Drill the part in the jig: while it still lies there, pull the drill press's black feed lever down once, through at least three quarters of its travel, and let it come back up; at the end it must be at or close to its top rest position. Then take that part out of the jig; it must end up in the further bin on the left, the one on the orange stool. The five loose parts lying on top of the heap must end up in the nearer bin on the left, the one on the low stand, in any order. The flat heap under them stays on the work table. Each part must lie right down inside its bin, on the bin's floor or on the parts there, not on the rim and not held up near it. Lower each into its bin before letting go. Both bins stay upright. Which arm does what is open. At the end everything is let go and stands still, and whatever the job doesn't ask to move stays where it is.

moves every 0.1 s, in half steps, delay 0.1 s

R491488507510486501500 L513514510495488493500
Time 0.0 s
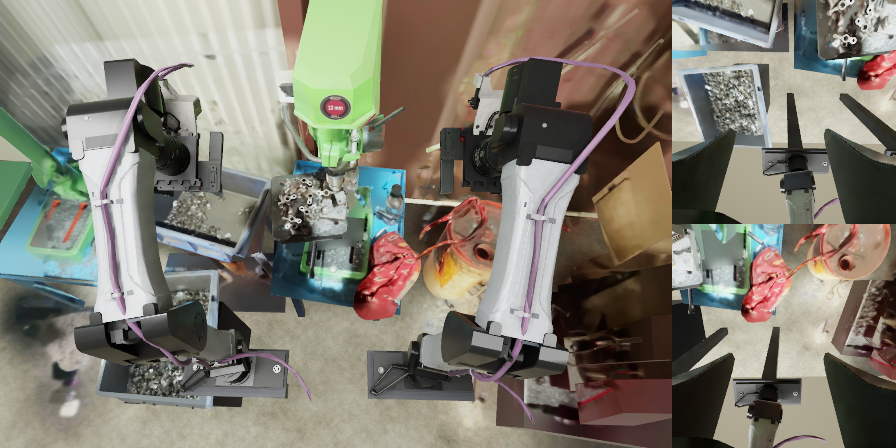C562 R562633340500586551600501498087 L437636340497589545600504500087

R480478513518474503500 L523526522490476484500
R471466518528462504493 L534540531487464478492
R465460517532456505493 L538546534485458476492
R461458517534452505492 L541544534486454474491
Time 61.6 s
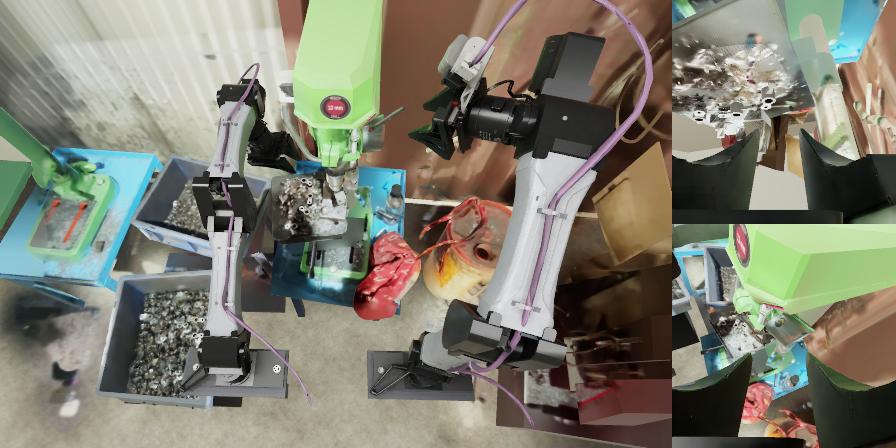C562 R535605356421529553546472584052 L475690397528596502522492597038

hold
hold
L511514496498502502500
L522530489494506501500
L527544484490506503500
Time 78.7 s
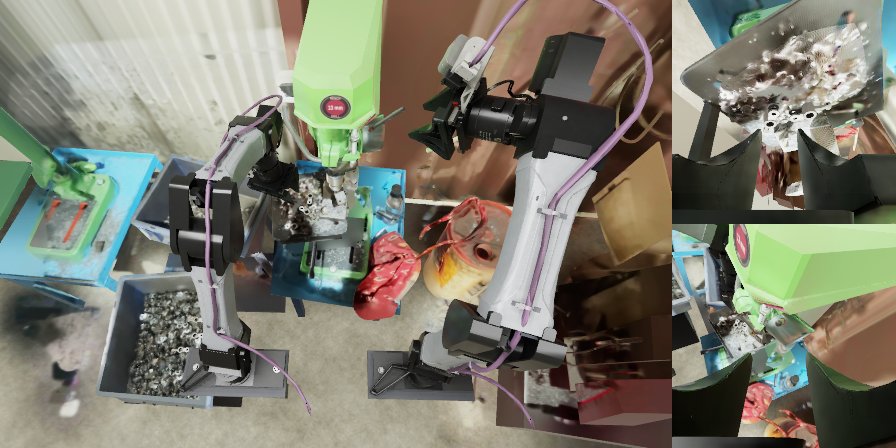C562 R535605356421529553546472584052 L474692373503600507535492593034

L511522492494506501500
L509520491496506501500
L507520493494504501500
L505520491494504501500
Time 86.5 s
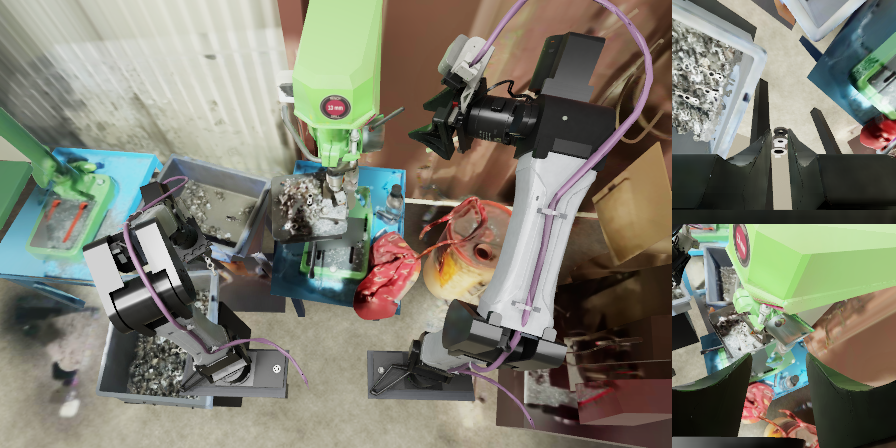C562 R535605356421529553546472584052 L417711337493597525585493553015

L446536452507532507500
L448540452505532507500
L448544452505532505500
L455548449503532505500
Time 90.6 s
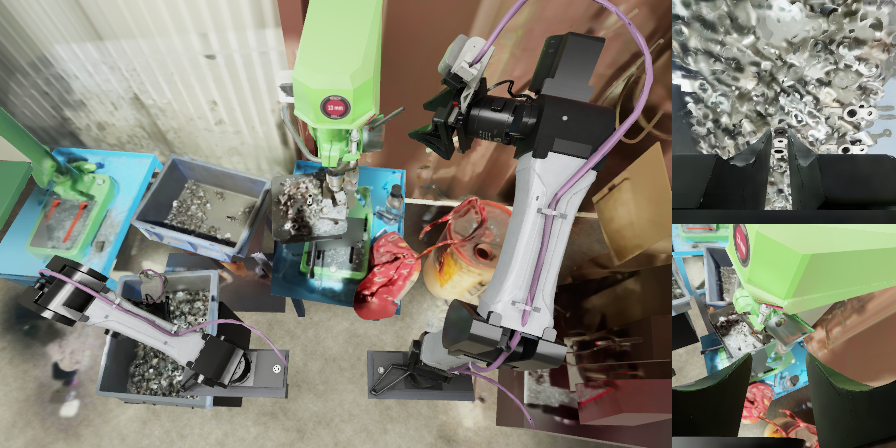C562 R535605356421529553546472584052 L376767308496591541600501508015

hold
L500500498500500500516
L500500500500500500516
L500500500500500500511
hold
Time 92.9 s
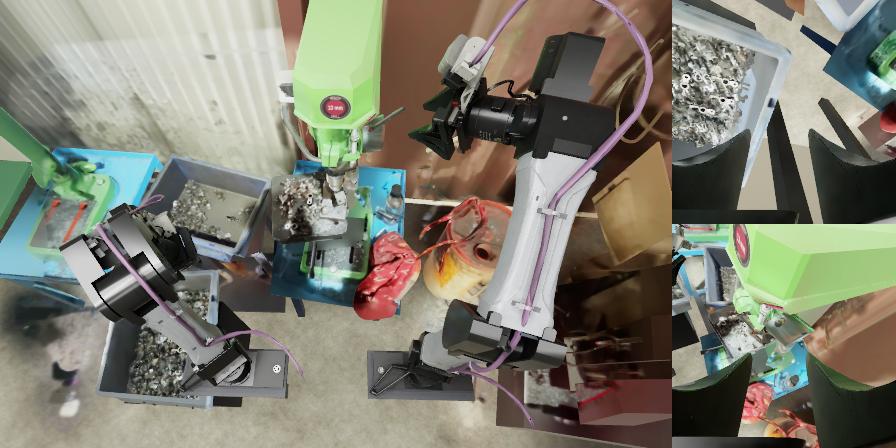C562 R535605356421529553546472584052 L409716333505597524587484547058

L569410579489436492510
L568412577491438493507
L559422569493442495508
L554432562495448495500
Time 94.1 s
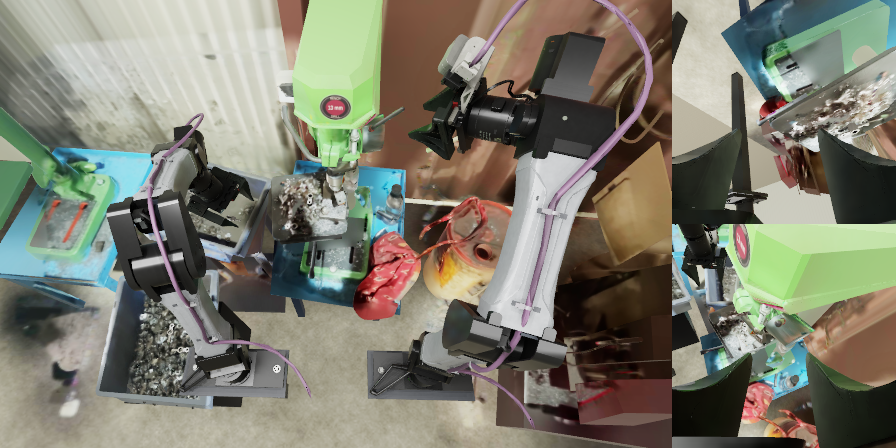C562 R535605356421529553546472584052 L444692362513598514543482588075

L569496542491464495500
L571494541491464493500
L573494541489466492500
L575494541489466490500
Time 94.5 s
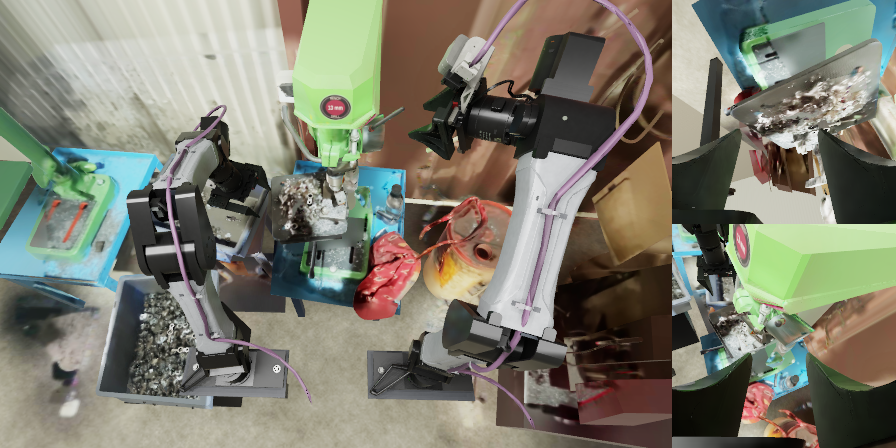C562 R535605356421529553546472584052 L456692370515598512530484594075

L577496543491466491500
L573496539489466492500
L551494526491474495500
L545494523493476495500
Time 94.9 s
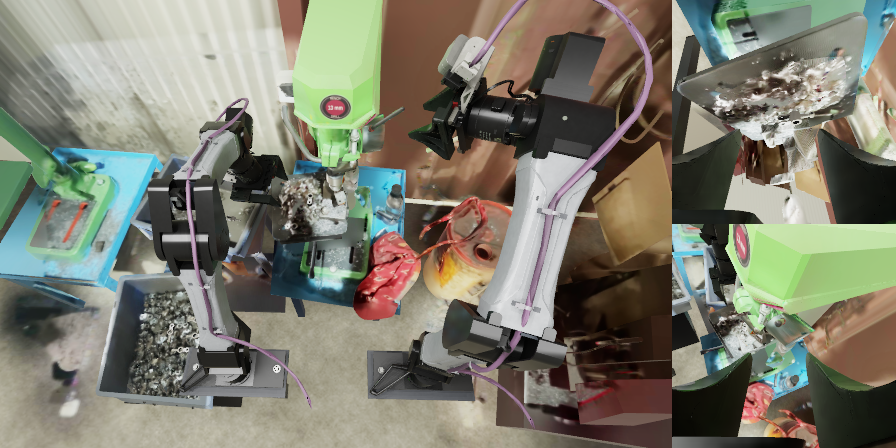C562 R535605356421529553546472584052 L468691377519598511517486597075

L542496520492478497500
L543496522494478497500
L538498516494482497500
L532498513494484497500
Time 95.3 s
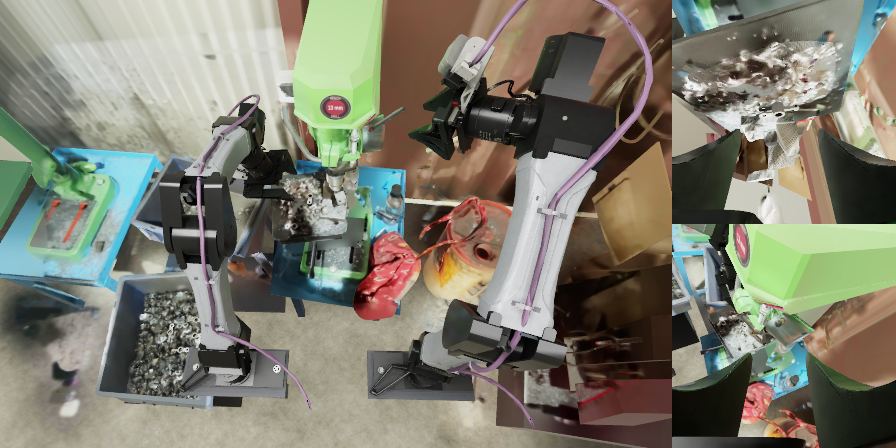C562 R535605356421529553546472584052 L474691381521597510509488599075

L525498512494486499500
L525498510494488499500
L523500505494490499500
L523500505496490499500
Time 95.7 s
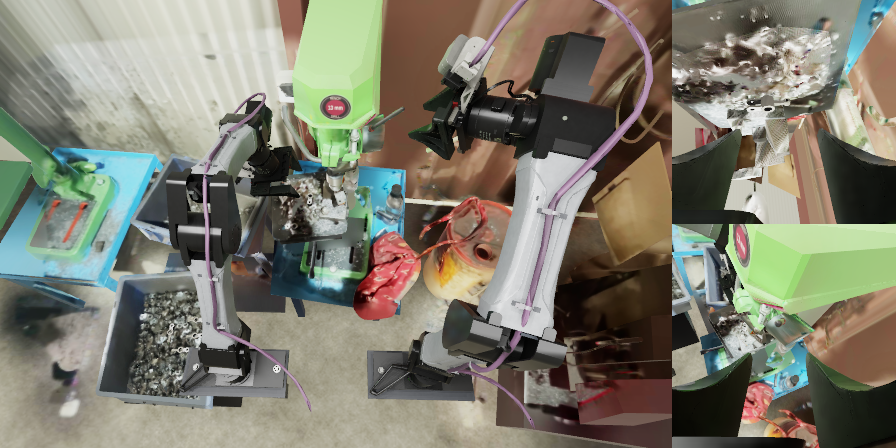C562 R535605356421529553546472584052 L477691383522597510503489599075

L523500505496492501500
L521498505496492501500
L516498502496494501500
L510500499496494501500
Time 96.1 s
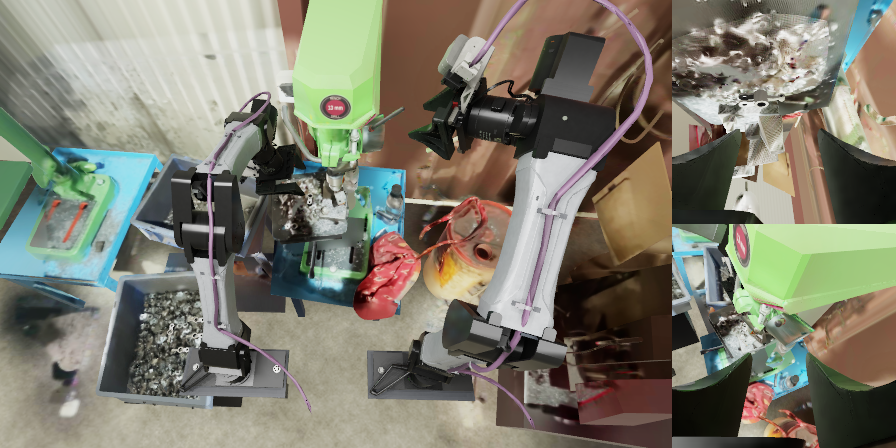C562 R535605356421529553546472584052 L480690385523597510501489599075

L507500497498496502500
L507500497
L507502495495496503500
L507502493495496503500
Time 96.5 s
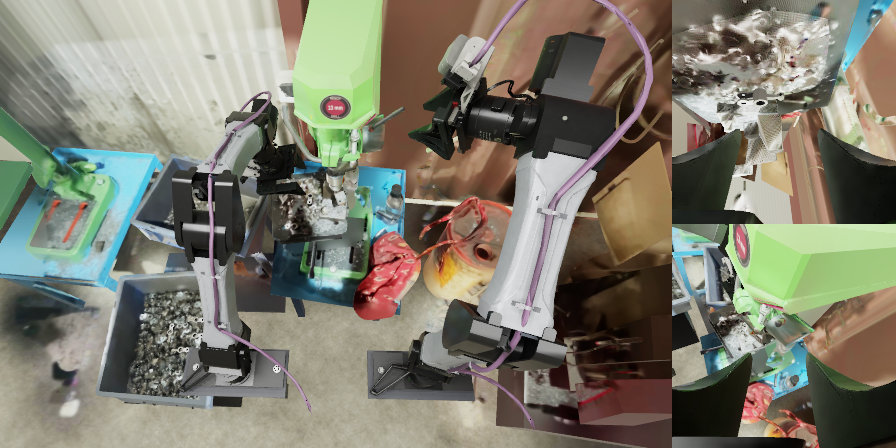C562 R535605356421529553546472584052 L480690385524597510500490599075

L504500499
hold
hold
hold
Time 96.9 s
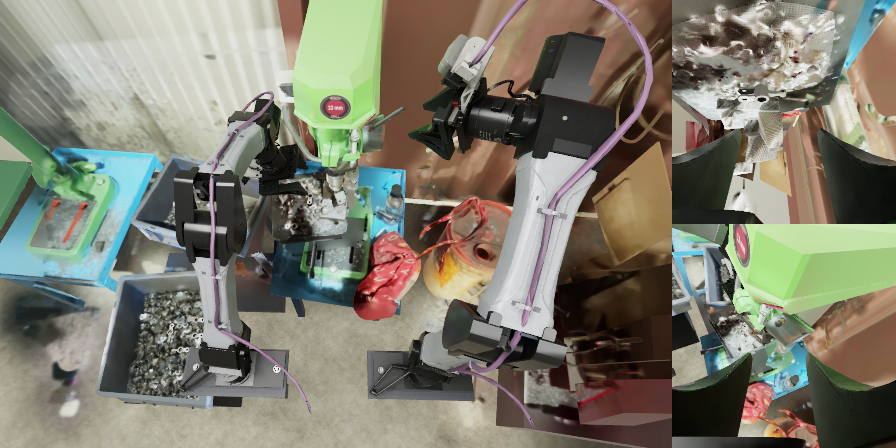C562 R535605356421529553546472584052 L482690384524597509498491600075

hold
hold
hold
hold
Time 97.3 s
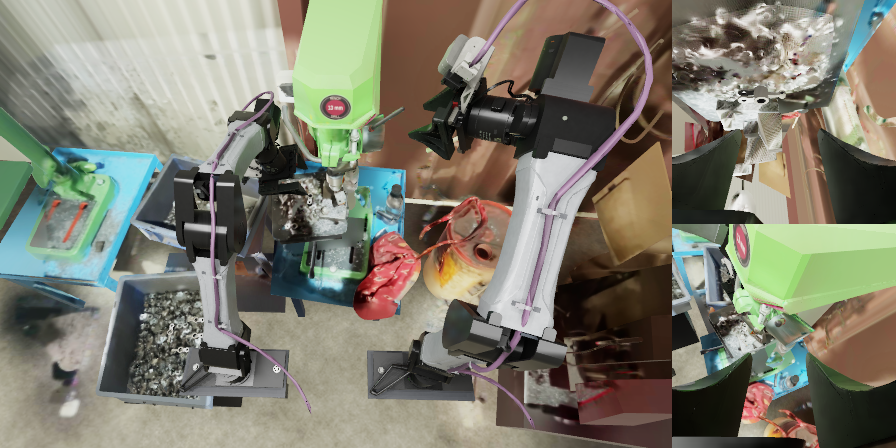C562 R535605356421529553546472584052 L481690385523597509498491600075

hold
L509514495496504499500
L518528490494506501500
L520542487490506501500
L518544484490506501500
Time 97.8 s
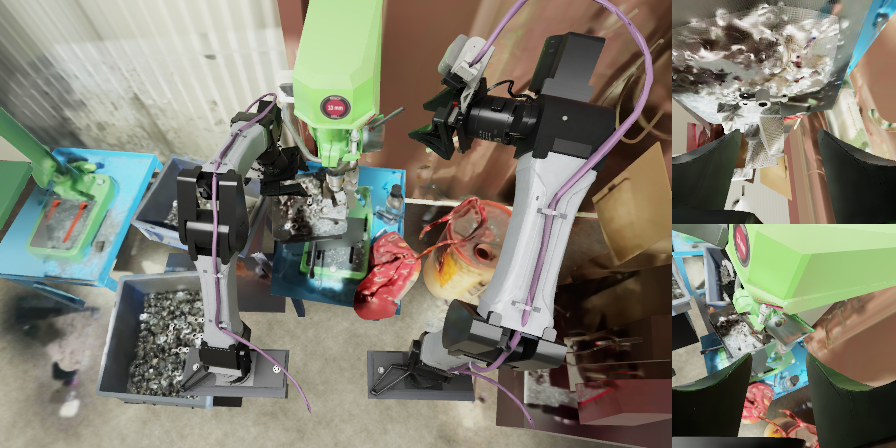C562 R535605356421529553546472584052 L483693384522597507499493600075

L510540485490504501500
L506534487490504501500
L504530486492502501500
L503526490494502501500
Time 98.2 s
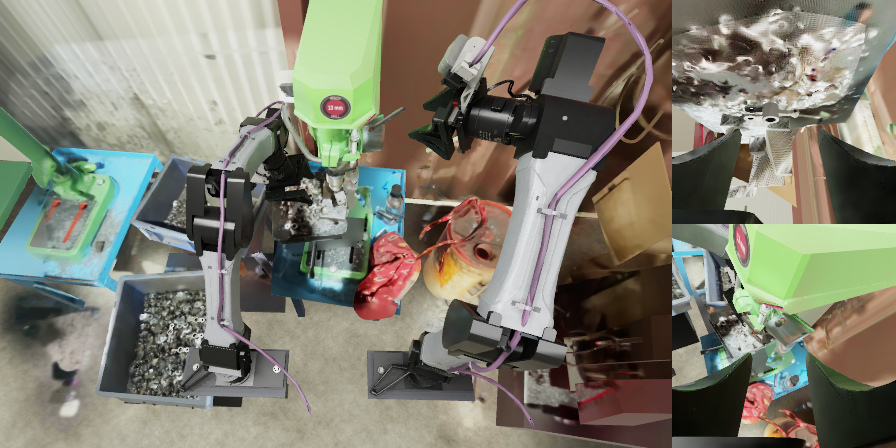C562 R535605356421529553546472584052 L484699383522598501501499600075

L503522490494502501500
L503522490494502501500
L501522492
L499520494496502499500
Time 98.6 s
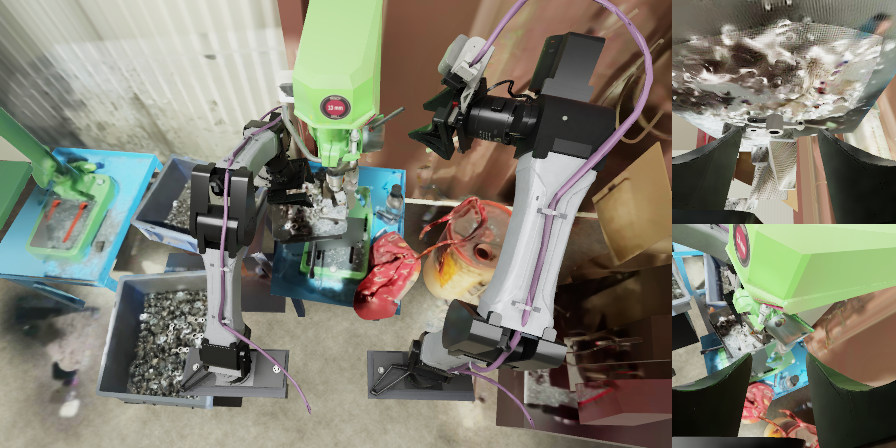C562 R535605356421529553546472584052 L485702382521598498502501600075

L499516494
L499514492
L499510494
L499506494
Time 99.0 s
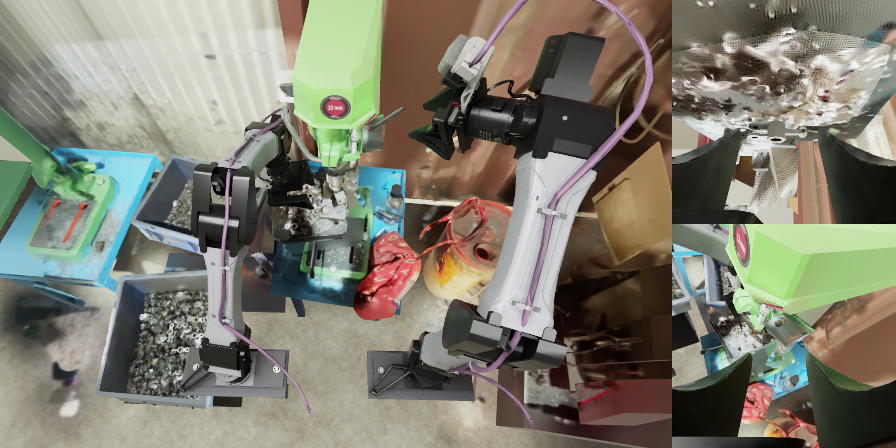C562 R535605356421529553546472584052 L485703381521598497502503600075

L499506494
L499506494
L499506494
L499506494
L499506494
L497506493
L499504496
hold
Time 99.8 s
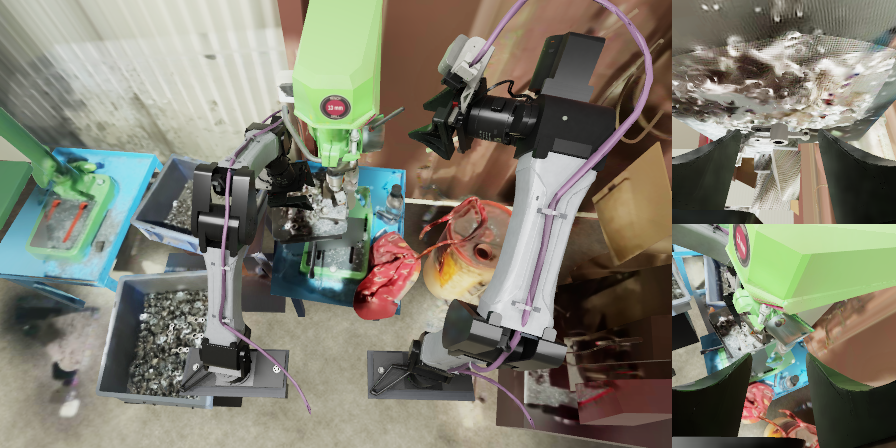C562 R535605356421529553546472584052 L485704381521598496502504600075

hold
hold
L500500500500500500494
L500500500500500500494
L500500500500500500489
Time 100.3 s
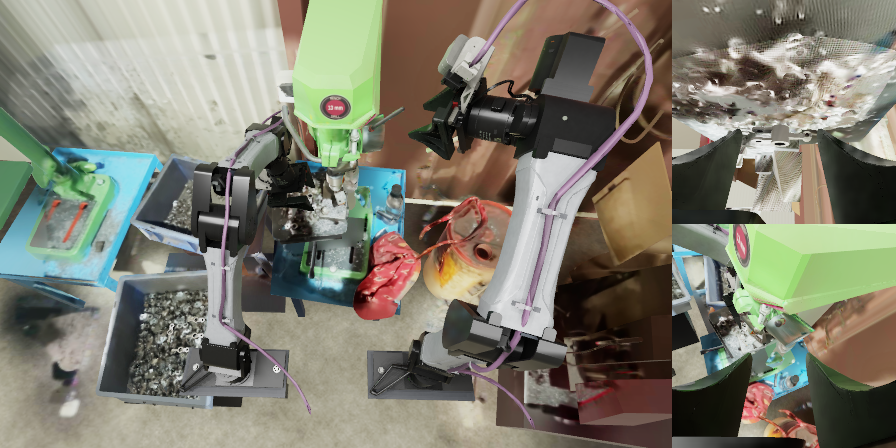C562 R535605356421529553546472584052 L485704380521598496503504600072

L500500500500500500489
L500500500498500500489
L500500500500500500489
L500500500500500500489
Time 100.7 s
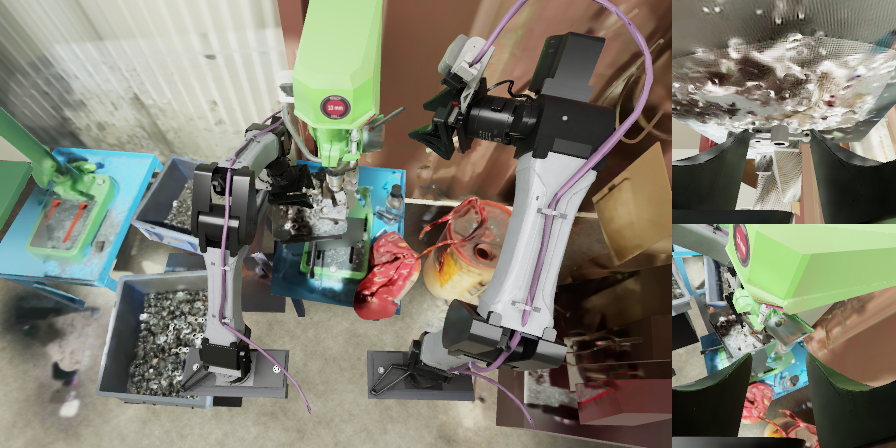C562 R535605356421529553546472584052 L485704380521598496503504600056

L500500500500500500489
L500500500500500500489
L500500500500500500494
L500500500500500500494
